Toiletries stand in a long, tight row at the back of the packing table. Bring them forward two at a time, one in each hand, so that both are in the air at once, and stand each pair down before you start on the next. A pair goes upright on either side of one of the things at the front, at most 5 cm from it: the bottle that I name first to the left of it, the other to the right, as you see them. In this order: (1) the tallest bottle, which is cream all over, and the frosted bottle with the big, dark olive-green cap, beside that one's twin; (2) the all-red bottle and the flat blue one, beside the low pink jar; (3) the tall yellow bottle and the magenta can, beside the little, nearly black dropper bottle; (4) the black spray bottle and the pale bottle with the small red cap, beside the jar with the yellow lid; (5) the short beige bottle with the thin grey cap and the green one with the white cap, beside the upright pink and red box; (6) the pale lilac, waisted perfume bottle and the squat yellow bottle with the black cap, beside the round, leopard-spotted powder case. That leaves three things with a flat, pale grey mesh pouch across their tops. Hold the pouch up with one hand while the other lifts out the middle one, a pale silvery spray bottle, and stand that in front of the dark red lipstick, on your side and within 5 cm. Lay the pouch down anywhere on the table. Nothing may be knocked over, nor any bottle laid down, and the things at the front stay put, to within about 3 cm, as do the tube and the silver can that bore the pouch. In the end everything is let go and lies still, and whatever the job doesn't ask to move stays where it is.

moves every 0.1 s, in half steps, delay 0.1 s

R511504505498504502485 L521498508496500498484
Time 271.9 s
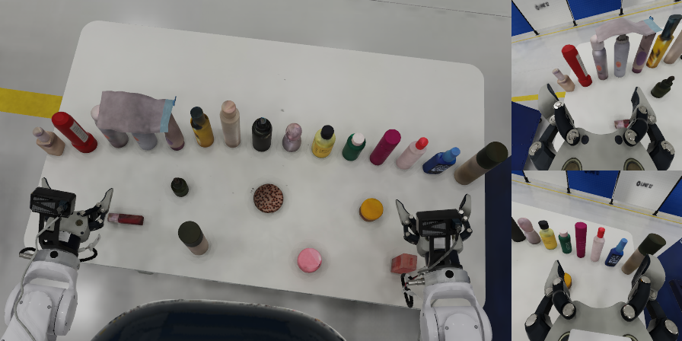C573 R581726309500518598598481503116e581698170 L414731317511520597598516486116e400697179

R523506508494506505485 L544498515494500497485
R538510514493510507475 L578490528493502495474
R546510517493512507483 L595490536489502495482
R553514520491514507475 L615484544487502493473
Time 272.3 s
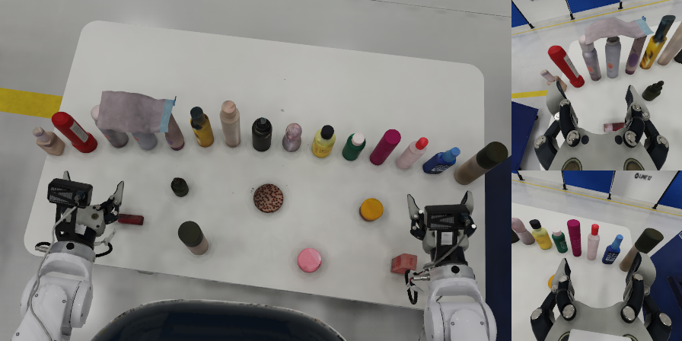C573 R585727311503521598599484500097e581699171 L421732319511525596598514485097e402699182

R557514522489516509484 L628482548487500493482
R561514523489518511476 L638480551487500491473
R563514523491518511483 L641482553487502491482
R561514521491518509490 L634484552487502493489
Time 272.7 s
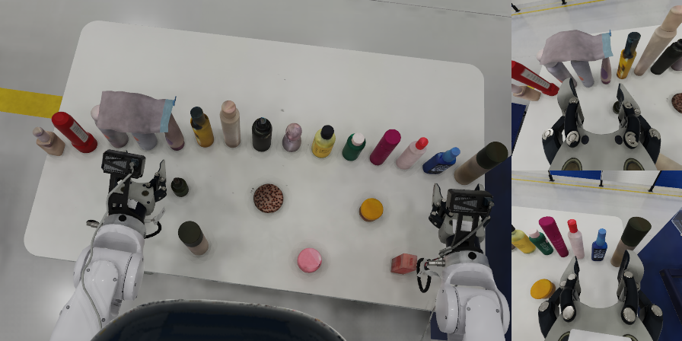C573 R595731315512529595599490491068e581700177 L444730328511535593599508485066e413705194

R559514522489518509500 L630486550485500494500
R553512522491516511500 L620488547485500494500
R551510521493514511500 L612488544487500495500
R542510515495512509500 L584492533490500497500
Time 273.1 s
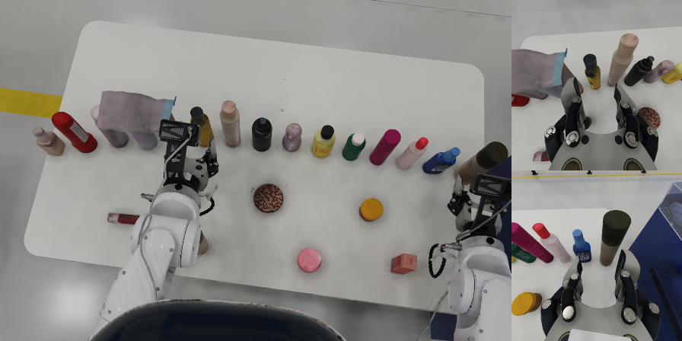C573 R608735319521538590598497479058e581701184 L472728338513545588599501485055e430706211

R536508512497510506500 L567494525492502497500
R519504508496506502500 L532498515
R506500503 L513498507
hold
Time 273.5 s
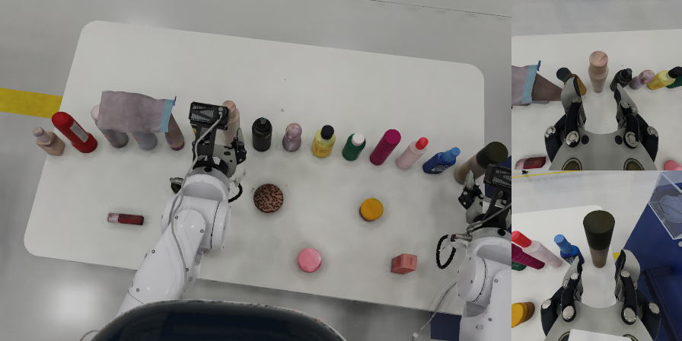C573 R614736321525541588596499473058e581702188 L483727343514549586599499484055e438704219

hold
hold
R501504512 L501508512
R503510524502498500500 L502514522
R509520543 L504524540
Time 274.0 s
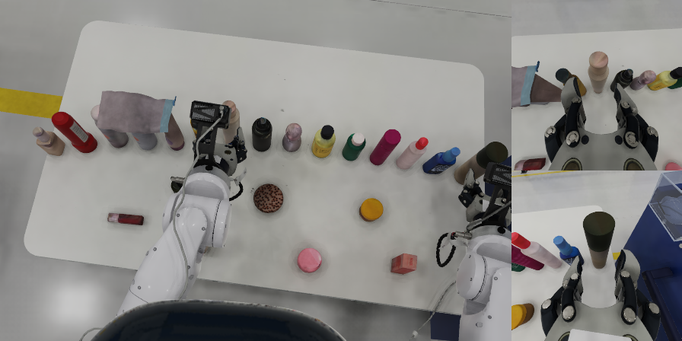C573 R614736322525541588596499473058e581702190 L483728344514549586599499484055e438704221

R514528555 L506530552500498500500
R514522551 L505528550
R509518543 L507524542
R505514528 L505516526
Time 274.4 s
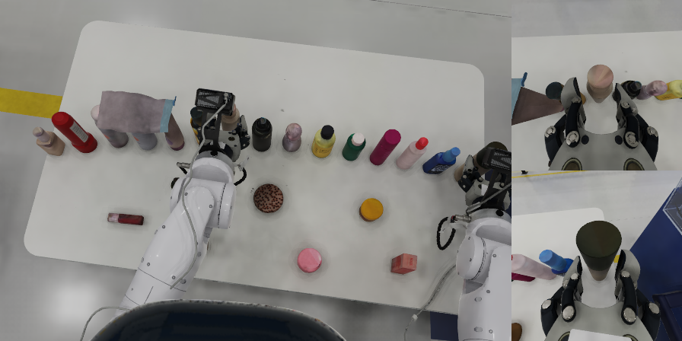C573 R616741331525540588596499474058e581701200 L484733353513549586599500485055e441701227

R502508516 L502510514
R501502506500500502460 L501500506500500500460
R498498502500500502460 L500496504500500500460
R498492500500500500460 L502488502500500500460
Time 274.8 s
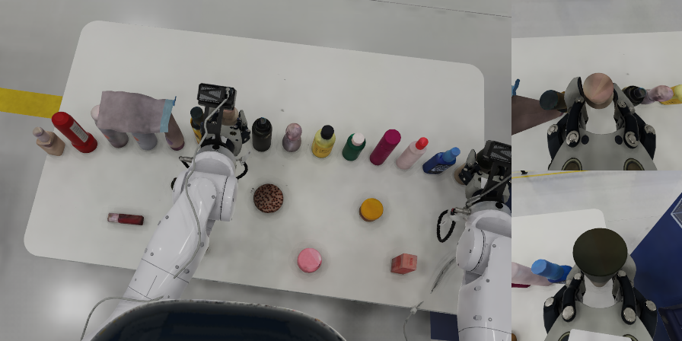C573 R617742334524540588596499474046e581701204 L485735355513550586599500485044e442700230

R498486500500500500460 L502482502502500500460
R500468502502500500460 L502464502502500498460
R504450502502500500460 L500450502502500498460e485498508
R506448501 L498448504e485498510
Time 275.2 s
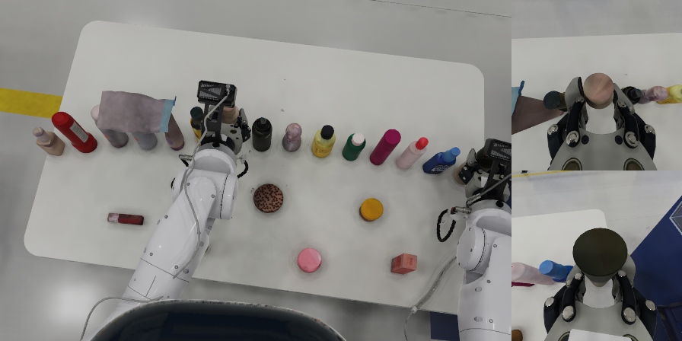C573 R616739334524541588597499474046e582701203 L485731355513550585599499485043e442699230

R504454502 L500454504
R502474502 L502472502
R502486502 L500486502
R504496500 L498494502
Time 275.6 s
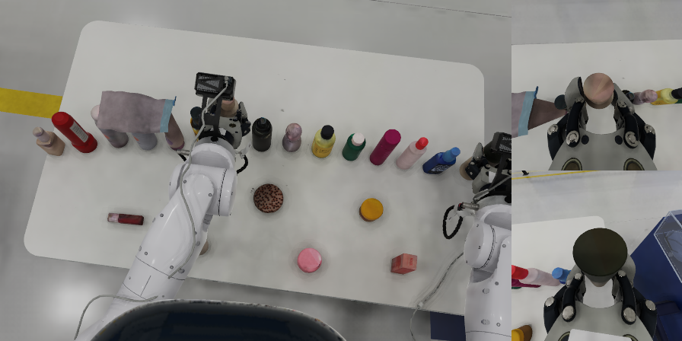C573 R616732334524541588597499474045e583700202 L485725355513550586599499485043e441699231

R504496500 L498496502
R502494500 L500496502
R502494502
R502496502
R502498502
hold
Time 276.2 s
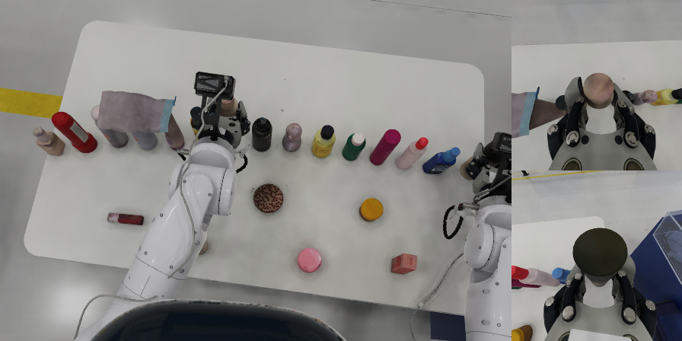C573 R617732334524541588597499474045e583700201 L485725356513549586599499485043e440699231

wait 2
R486496483498494500490 L497498488
R470494465498488500490 L492496479
R442492450498484498490 L486500463498502500490
R421494444498480498490 L481502456
R395494443500476500490 L478500448500504502490
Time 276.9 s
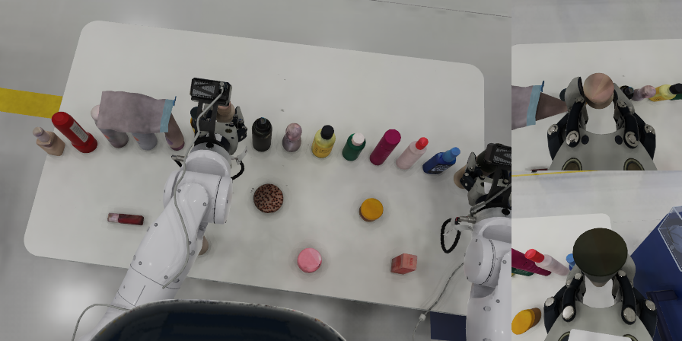C573 R609730328517541590598499482045e584701194 L483723351514549586599499485043e438701227

R383496445500474502490 L477500442
R365498446500472502490 L473500435
R357500447498470502490 L470500433498504500490
R354502452498470500490 L466500431
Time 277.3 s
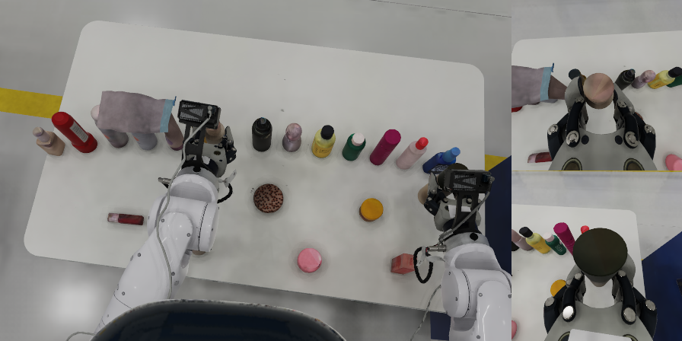C573 R586728318500540591600499500045e582700181 L478722340515549586599500483043e432705217

R356502454500470500490 L466500429498504498490
R352504456500468502490 L464502428
R352504456500466502490 L460502428498504500490
R352506458500466500490 L458504430
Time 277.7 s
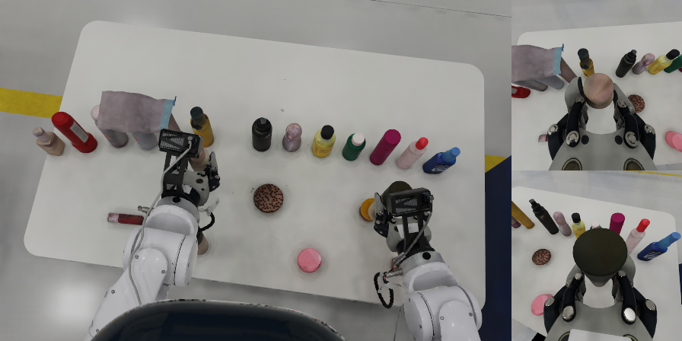C573 R558728309481540589598499521045e580700175 L471722326517549585598499480043e423706205

R353508460498468500490 L456506430498504500490
R353510462498468502490 L457508434
R351508462500468502490 L455510437500504500490
R353510464500470502490 L457512440
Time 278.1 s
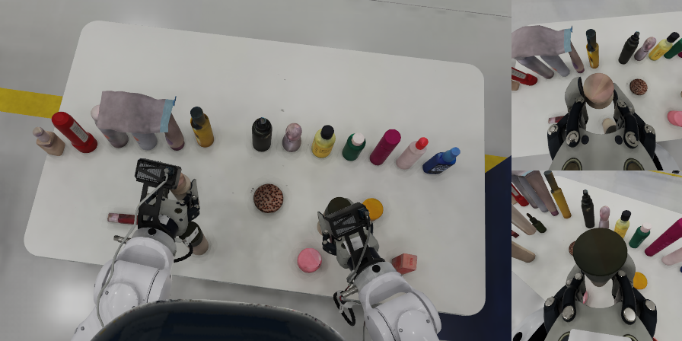C573 R530730302462541583591499542045e578701174 L463722313520549585598499478043e414704192

R351512462500470502490 L455518443498504500490
R355516464500472502490 L462520446
R359518465498474502490 L462522450498502502490
R370518468498478502490 L475526454
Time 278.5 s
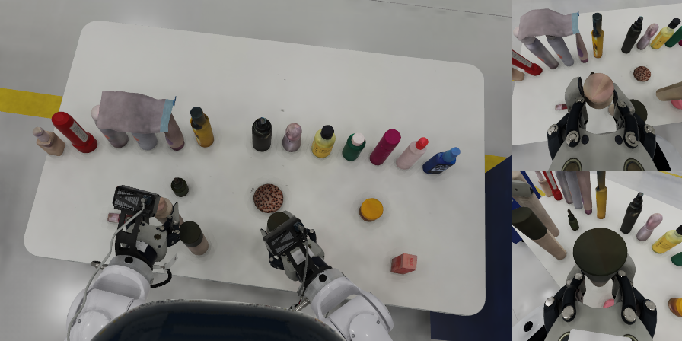C573 R502733295447541574581499559045e573703178 L455724303522549585597499476043e407700179

R382520471500480500490 L479530458
R407522476500484500490 L488532465
R425522480500486502490 L493534471
R458522488500492502490 L498534484
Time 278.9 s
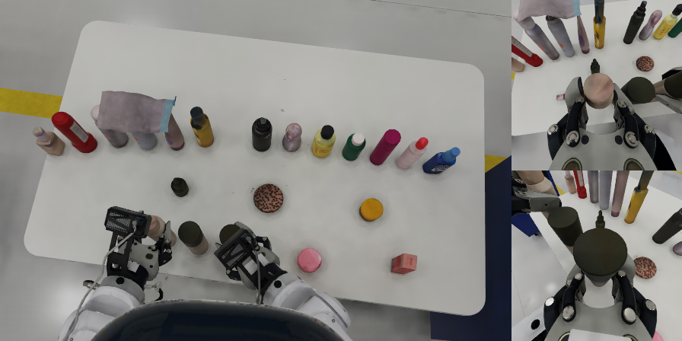C573 R482738290438541567573499568045e566706182 L452729296522549585597500475043e404695172

R481524494 L499534490
R496518498 L500524496
R496512496 L500518496
R494504497 L500512498
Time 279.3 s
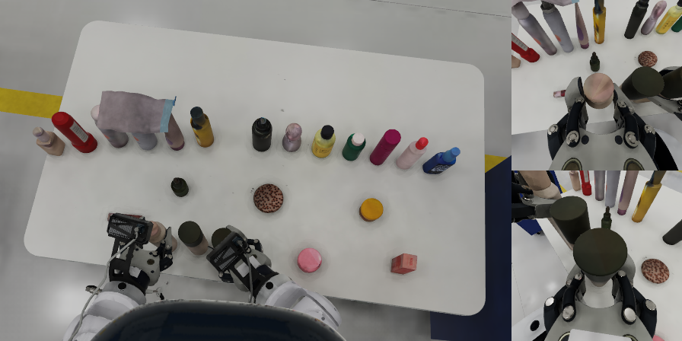C573 R479742289436540566572500570045e564706184 L452733295522549584597500475043e404695170

R494500497 L500508498
R494500497 L500504498
R494500497
R496500496
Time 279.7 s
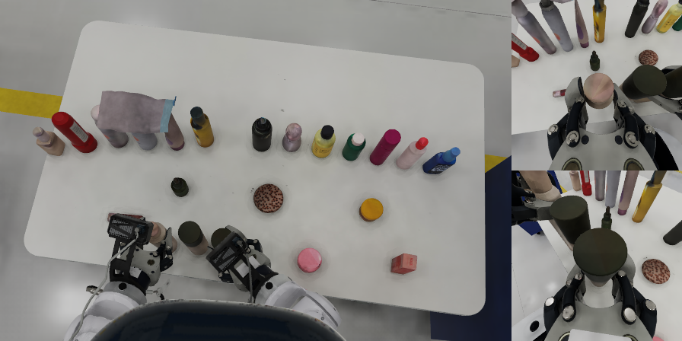C573 R479742289436540566572500570045e564706184 L452734294522549584597500475043e404695170

hold
hold
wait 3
R500500500500500500514 L500500500500502500514
R500500498500500500513 L500500500500502500512
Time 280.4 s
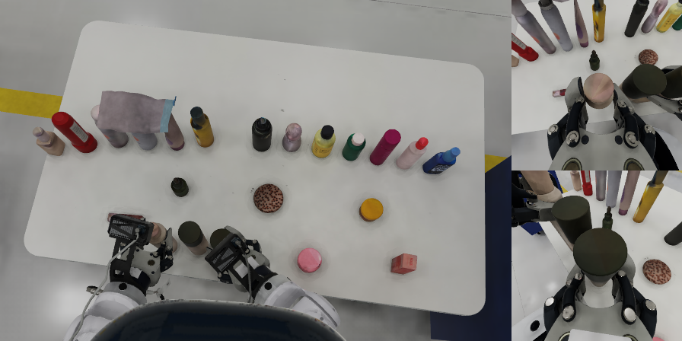C573 R478742289436540565571500570045e564707184 L452734294522549584597500475043e404695170

R505498493500500500511 L495496492500500500510
R511496489 L494492487
R522490481 L493484475
R531486474 L492478465
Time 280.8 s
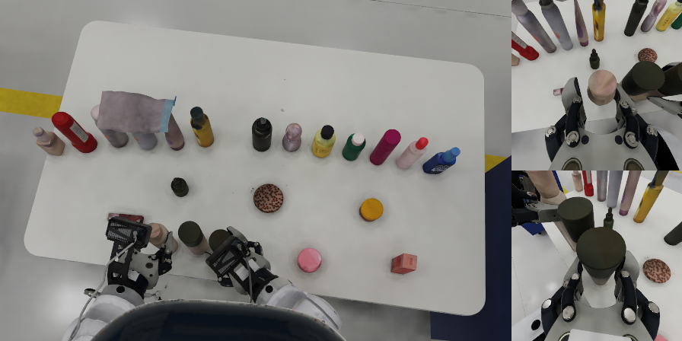C573 R479740287436540565571500570057e566706182 L451734292522550584597499475053e403693168

R540480465 L489472453
R546478459 L484468445
R563482471498506498500 L473470459
R579488487498512498500 L463476476500498500500
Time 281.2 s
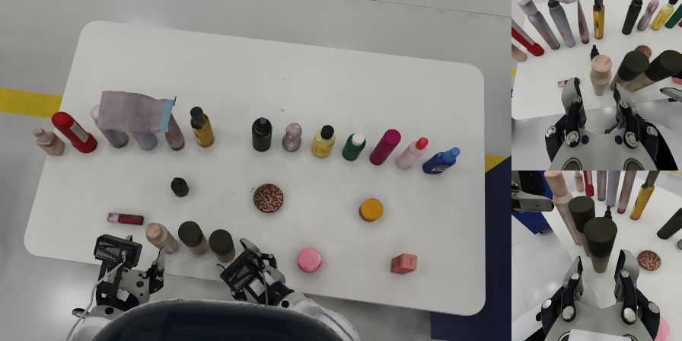C573 R487736281436540566571500570057e572703175 L448728284522549584597499475053e400687161

R602494509500518498500 L450482502500494502500
R613498520500522498500 L445486514498492502500
R625504535500526498500 L441488533498490502500
R630506544500528500500 L441490545498490502500
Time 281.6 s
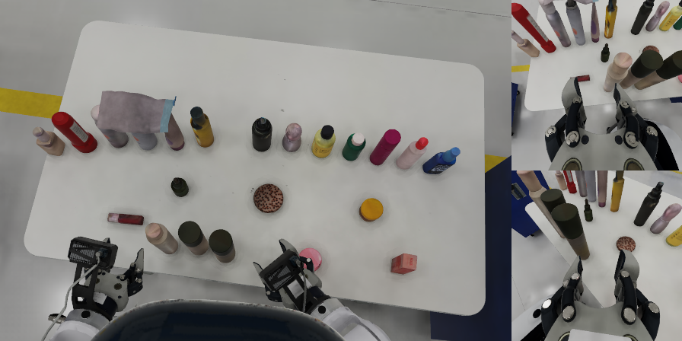C573 R506735282445541573580500561057e579698169 L439725284518551584598499479053e397683159

R637510553500532498500 L438494561498488502500
R641514555500534498500 L437498571498486500500
R639514559500536498500 L439498581498486500505
R642518561500536498500 L437500585496484500505
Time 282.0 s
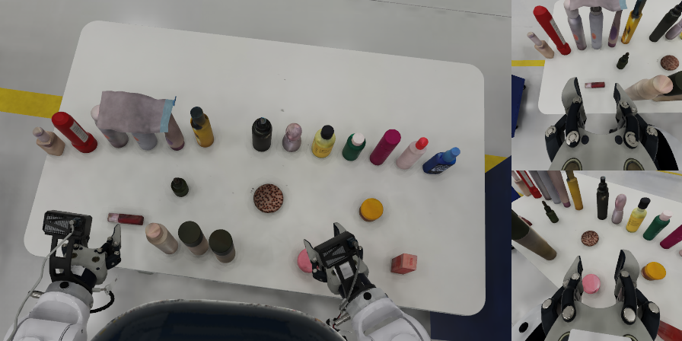C573 R531736293461540583591500542057e582696167 L427725296511553584599499488054e397689167

R638516565500536498500 L440498591498484500500
R638514565500536498500 L442500595498484500500
R636514567500536500500 L444502595498484500500
R636516567500536500500 L450502592498484500500
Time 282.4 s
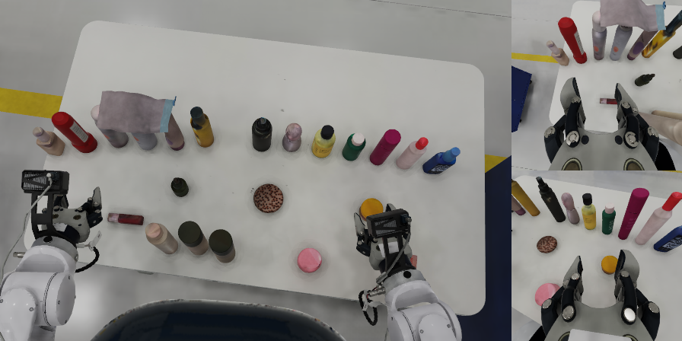C573 R558739305483541590598500519057e581698172 L415726313501555584600499499058e398696184

R630514566500534500500 L455504587496486500500
R626512563500530500500 L457504585496486500500
R613512558500528498500 L460502577498488500500
R604510553500526498500 L466502570498488500500
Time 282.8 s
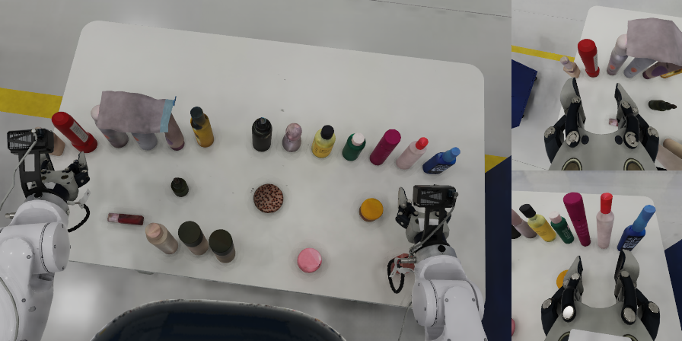C573 R582742317503541591600500497057e580701181 L406727330492557582600500510058e399699200

R579508542502520500500 L472504555498490500500
R566504533502518500500 L479504545498492500500
R536504518500510500500 L489502523
R515500506 L497500508
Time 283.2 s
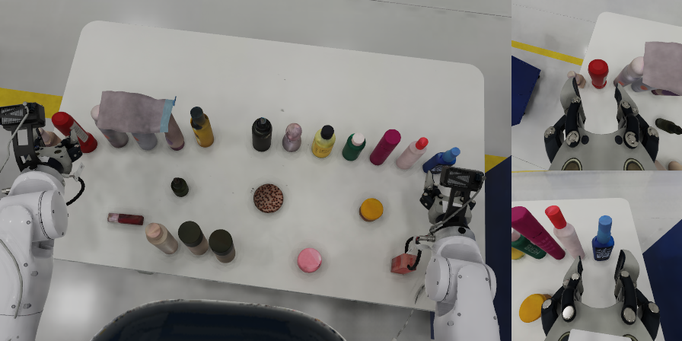C573 R596744325514541590599499485057e579703190 L400727340487558581599500516058e401700211

R506500499
R506500499
R506500499
R506500499
R504500500
hold
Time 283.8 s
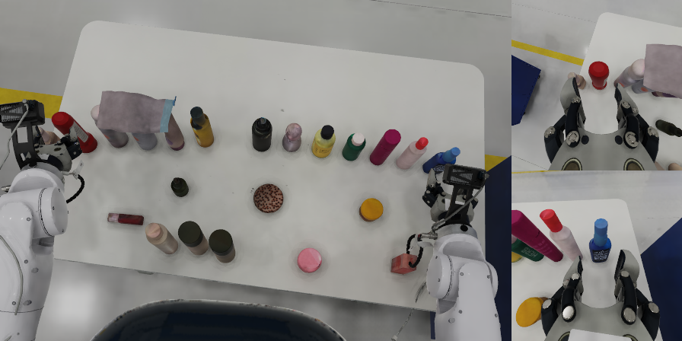C573 R597744325515541590599499484057e579703191 L400727340487558580599500516058e401699212

hold
R505508511 L499508512500502498500
R507514523 L498516522
R505520544 L496528539
R504524556 L495536549
R504522554 L495534545
